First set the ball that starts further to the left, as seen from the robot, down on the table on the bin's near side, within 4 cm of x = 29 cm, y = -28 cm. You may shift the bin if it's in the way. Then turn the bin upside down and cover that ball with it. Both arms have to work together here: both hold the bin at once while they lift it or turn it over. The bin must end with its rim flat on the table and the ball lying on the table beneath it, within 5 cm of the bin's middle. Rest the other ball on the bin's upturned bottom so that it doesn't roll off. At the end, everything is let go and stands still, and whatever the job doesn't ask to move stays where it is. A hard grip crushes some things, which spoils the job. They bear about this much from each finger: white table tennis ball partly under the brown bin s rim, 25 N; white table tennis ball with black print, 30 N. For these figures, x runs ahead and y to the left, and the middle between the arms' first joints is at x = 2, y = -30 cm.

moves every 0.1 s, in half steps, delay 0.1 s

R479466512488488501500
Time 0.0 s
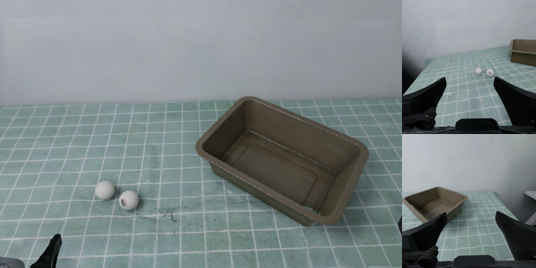C547 R583602300505524597600499496101 L431601294503531595599511494100

R456432525478476500500
R435408544471468500492
R427406557469464497492
R428428558472468495492
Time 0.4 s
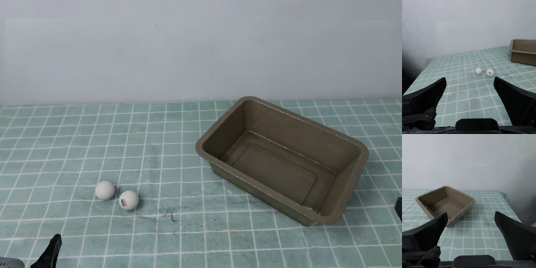C547 R576591304492535593600500508095 L431601294503531595599511494100

R432450553475472495500
R435462551477476494500
R457476536484484494500
R454480536487486495500
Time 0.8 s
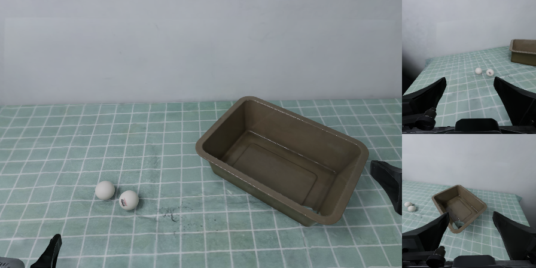C547 R565582313479548585597501524089 L431601294503531595599511494100

R445484540484484494500
R433480548481480493500
R451486538488486493500
R447492536488484493493
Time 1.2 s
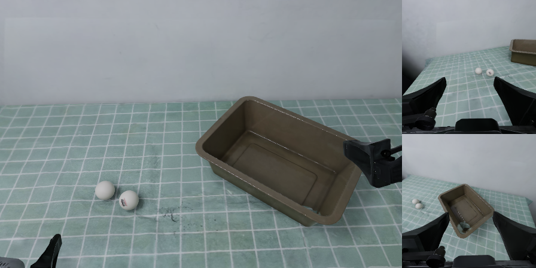C547 R556578320473556578595501532089 L431601294503531595599511494100

R435496537487484495493
R424496542484480491500
R444498531488486493500
R441504528488486493500
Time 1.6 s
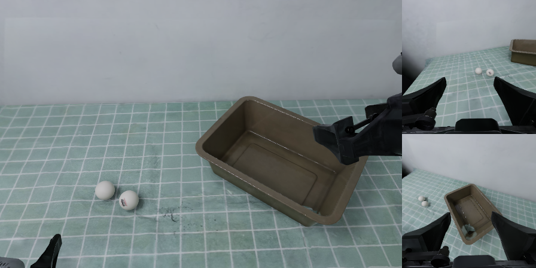C547 R546578326468563571591501541083 L431601294503531595599511494100

R433508529488484493500
R419510533486482493500
R439508524489486495500
R439514520490486492494
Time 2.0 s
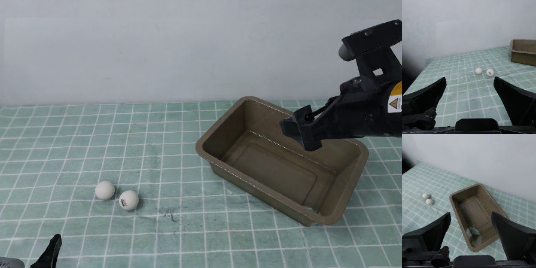C547 R534580332465570562588501548083 L431601294503531595599511494100

R431518520490484492494
R419522523487482492500
R439516517491486494500
R439520513491486494500
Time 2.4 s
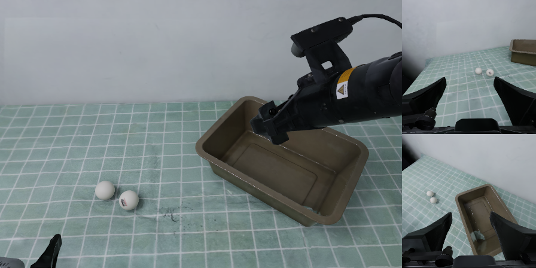C547 R524583335463574556584501554077 L431602294503531595599511494100

R430524511490486492500
R419530512489484491500
R438526508493488493500
R439528503493488493495
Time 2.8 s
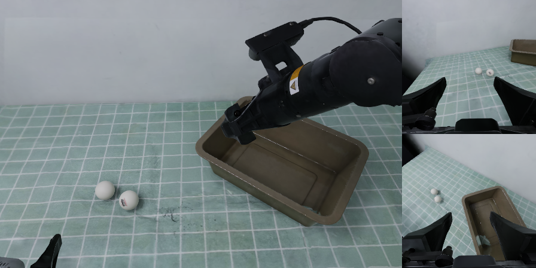C547 R513587337462578549580502560077 L431602294503531595599511494100

R433532502491488494495
R423538501490486492500
R441530499493488493500
R442534496493488493500
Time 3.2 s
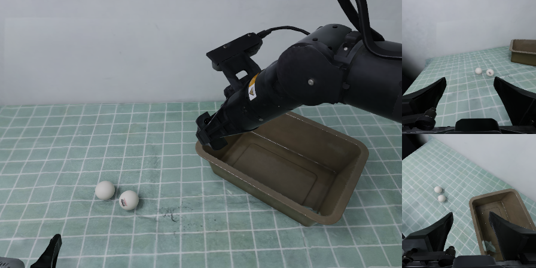C547 R503592337461582543576501566073 L431602294503531595599511494100

R435536493493488493500
R427544492492486491500
R444536492493488493500
R446538488493488493495
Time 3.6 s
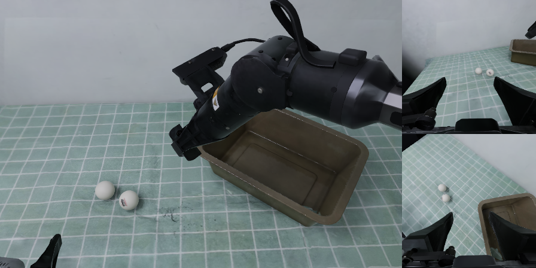C547 R493599337462585537571501570073 L431602294503531595599511494100

R441542484493488493495
R431548479492486491500
R447538483493488493500
R449540479493488493500
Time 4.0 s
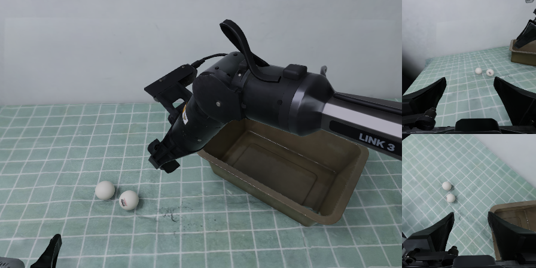C547 R482607334464588530566502575068 L431602294503531595599511494100

R445544477493488493500
R442550474494486492500
R453542476494488492500
R461538478496490493500
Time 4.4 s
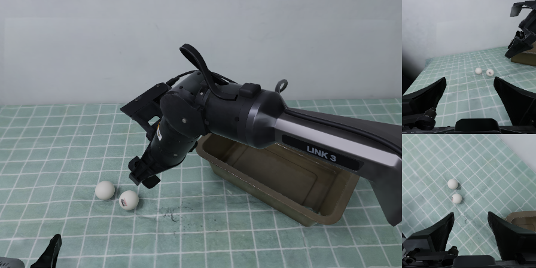C547 R475613332465590525563502578068 L431602294503531595599511494100

R467532479497490495500
R469528480497492495500
R473524482497492495500
R477520484497494495500
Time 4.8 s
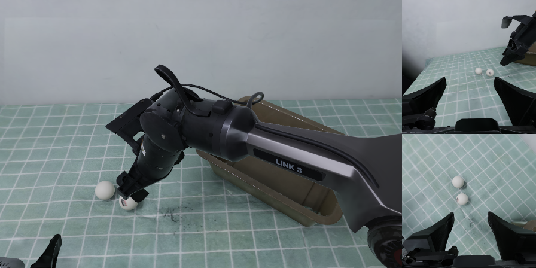C547 R470619329467592522560502580068 L431602294503531595599511494100

R482516488498494497500
R483514490498494497500
R485514488499494498500
R485514488
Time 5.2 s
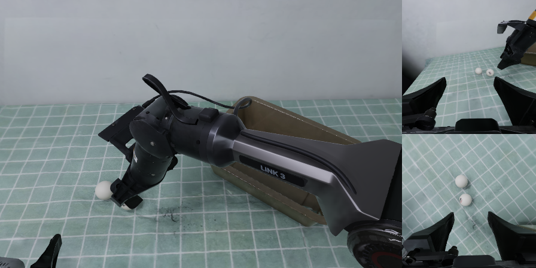C547 R467622327468593520558502581068 L431602294503531595599511494100

R485514488499494498500
R486510490
R489504495
R492500496
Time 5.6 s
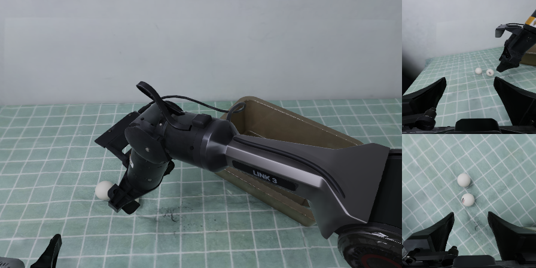C547 R466624326469593519557503582068 L431602294503531595599511494100

R493500497
R495500496
R495502496
R497502495
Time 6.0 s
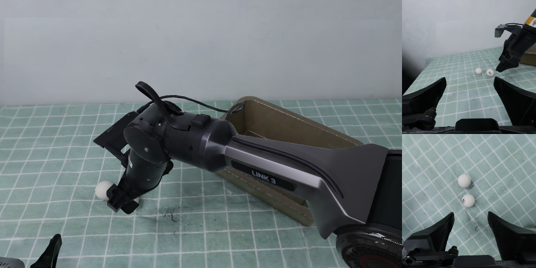C547 R465624326468593519556503582068 L431602294503531595599511494100

hold
hold
hold
hold
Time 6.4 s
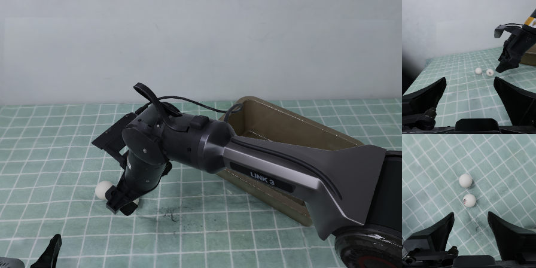C547 R465624326468593518556503583068 L431602294503531595599511494100

hold
R481520508
R467538512
R467542512
R475542510
R481536508
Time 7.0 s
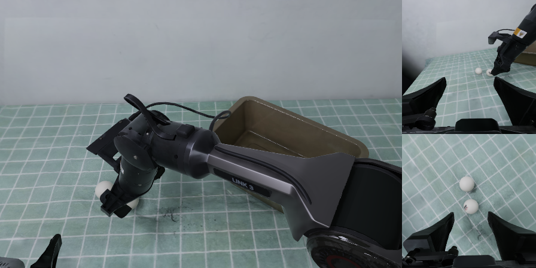C547 R461630327469593518555503583068 L431602294503531595599511494100

R484530508
R487524509
R487514509
R487508509
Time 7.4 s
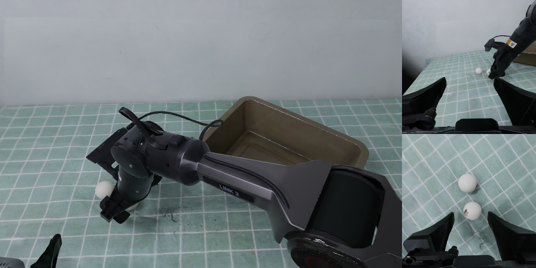C547 R459636328470594517555502584068 L431602294503531595599511494100

R487508509
R487508509
R487510509
R490506510
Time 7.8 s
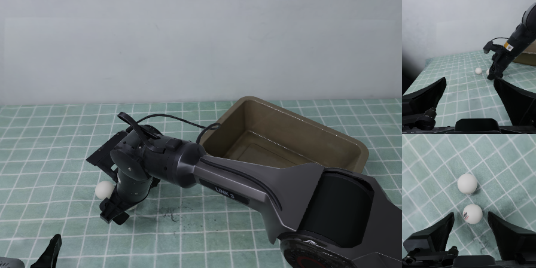C547 R458638328470594517555502584068 L431602294503531595599511494100

R491504508
R491502508
R491498508502502503495
R493498507502502503495
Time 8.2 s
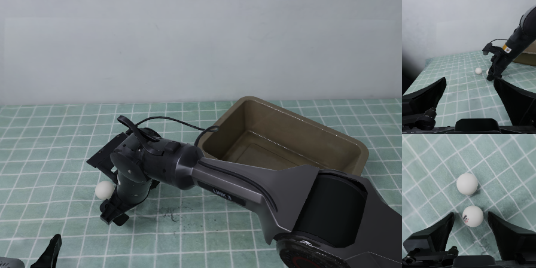C547 R458640328470594517555502584067 L431602294503531595599511494100

R493496504502502503494
R496496505502502503494
R496496505502502503494
R496496505501502502494
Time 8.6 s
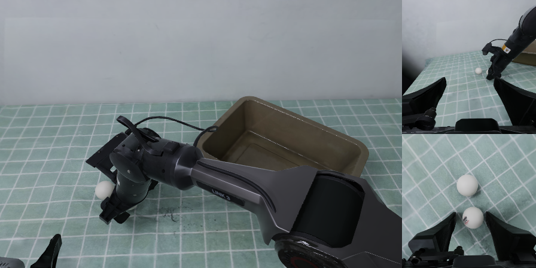C547 R457640329470594517555503584057 L431602294503531595599511494100

R498498504501502502494
R498498504501502502494
R499498503501500502494
R501498502501500502494
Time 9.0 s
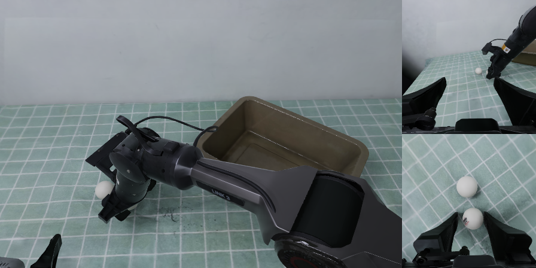C547 R457639329469593518556503583048 L431602294503531595599511494100

R501500502500500500494
R502500499500500500494
R500496500500500500494
R500498500500500500494
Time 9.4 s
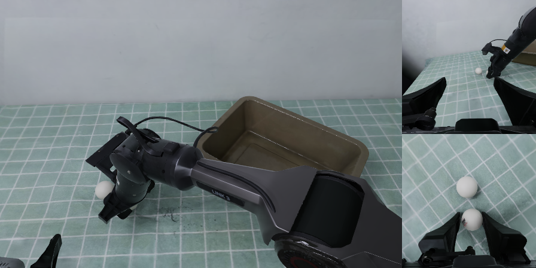C547 R457640329469593518556503583040 L431602294503531595599511494100

R500498500500500500494
R500498500500500500495
R500498500500500500495
R500498500500500500507
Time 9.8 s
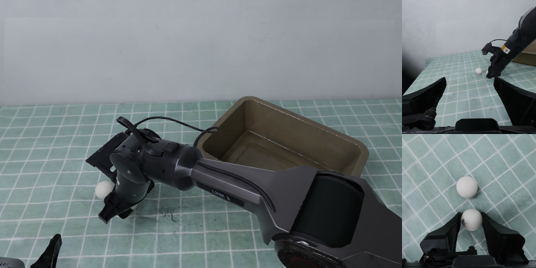C547 R457640329469593518556503583039 L431602294503531595599511494100

hold
hold
hold
R504454499503500505500
R509412499507500510500
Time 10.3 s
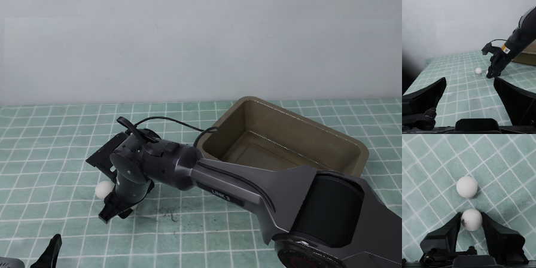C547 R457639329468593518556503583039 L431602294503531595599511494100

R527382496507500510500
R543374495506500508500
R574392488501502502500
R599410486498502497500
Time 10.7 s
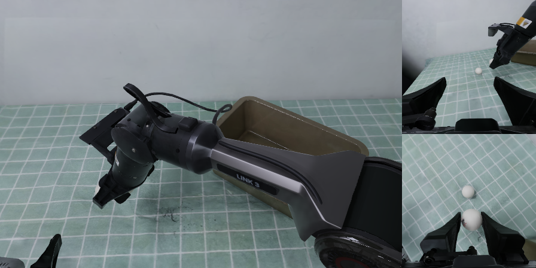C547 R460620328463590522555503583039 L431602294503531595599511494100

R605440487494504494500
R598460487493502493500
R590472487493502493500
R565486490494502494500
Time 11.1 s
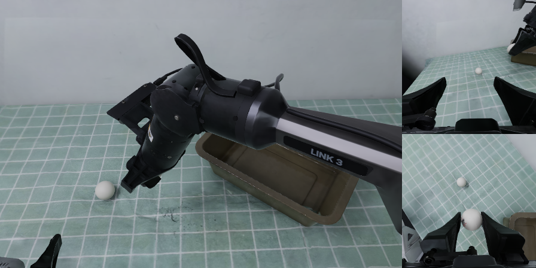C547 R475608326465591521557503582039 L431602294503531595599511494100

R567492488494502494500
R575496486494502494500
R586496485494500494500
R565496490
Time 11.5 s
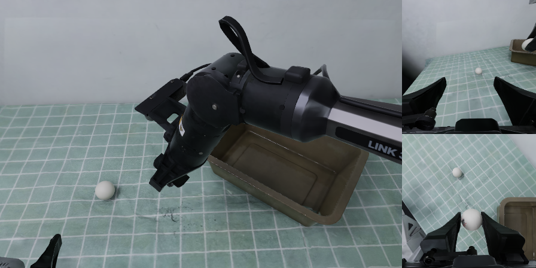C547 R487605324468593520558503582039 L431602294503531595599511494100

R565498490496500498500
R573502487494502499500
R585504486494502499500
R562502492
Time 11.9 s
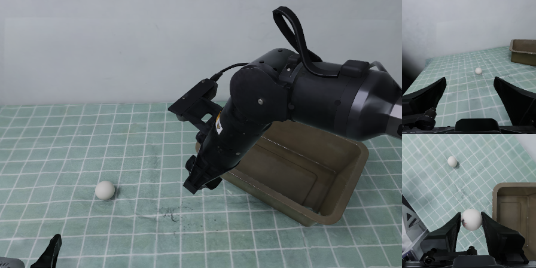C547 R499604322469594518558504581039 L431602294503531595599511494100

R560502493
R568502490
R580502489498502501500
R560500493
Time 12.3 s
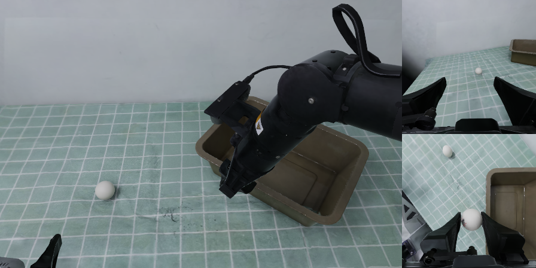C547 R513604319470594517559505581039 L431602294503531595599511494100

R560500493
R570502489499502503500
R582504486
R561504490
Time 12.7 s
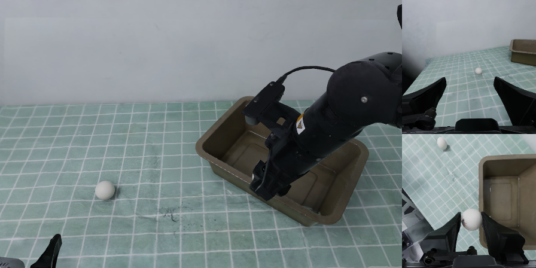C547 R523603318470594517560505580039 L431602294503531595599511494100

R559504491502502503500
R567504488
R580504487504504502500
R559504491
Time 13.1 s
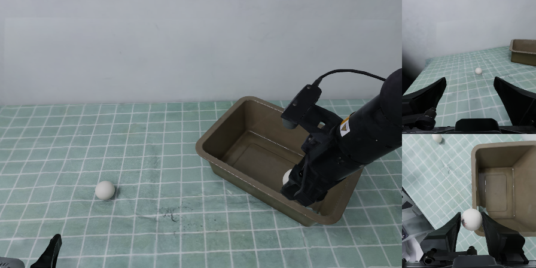C547 R534603316469593519561505579039 L431602294503531595599511494100

R560510488503502501500
R569516487502504499500
R580522487
R558516490502502499500
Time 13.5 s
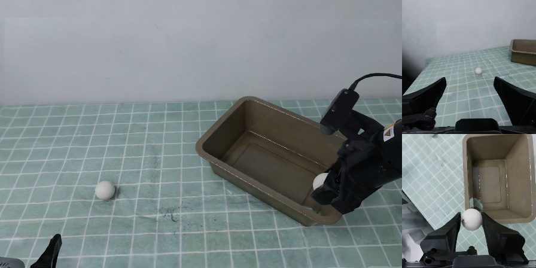C547 R546604315470593522563502578039 L431602294503531595599511494100

R555524489501502497500
R561532487498504497500
R573540487499506496500
R554530490
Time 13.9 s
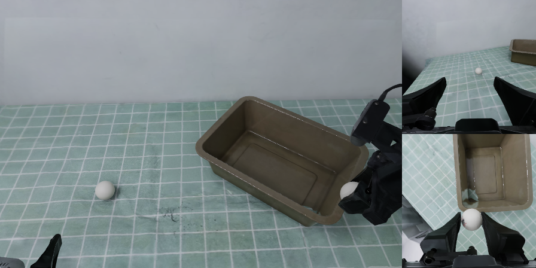C547 R559609312473594522565501576039 L431602294503531595599511494100

R549536494499504498500
R550546495499504498500
R553554496496504498500
R537570501496502501500
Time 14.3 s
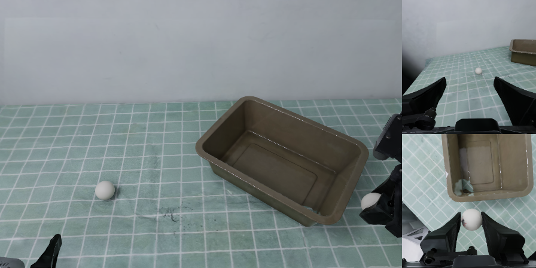C547 R566614311475594523566500575039 L431602294503531595599511494100

R522580507494500506500
R510566508496498508500
R498558508497498507500
R491552511499498506500
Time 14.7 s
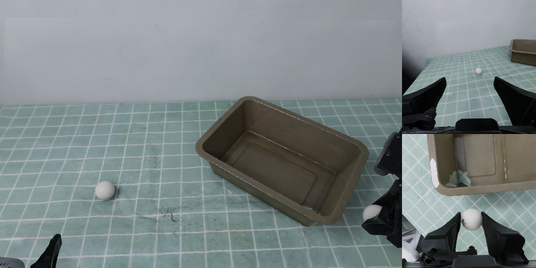C547 R570625312473594521565502576039 L431602294503531595599511494100

R490550510499500506500
R488544508
R491532501
R491528501
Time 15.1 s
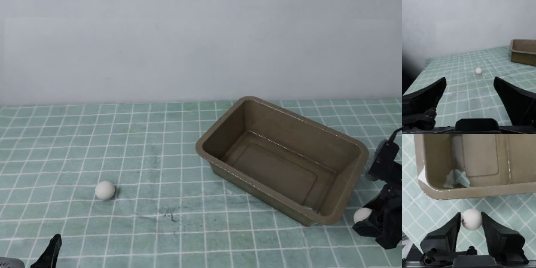C547 R569630314471593522565503576039 L431602294503531595599511494100

R492526498498500504500
R492528498
R492528498
R492528498499500503500
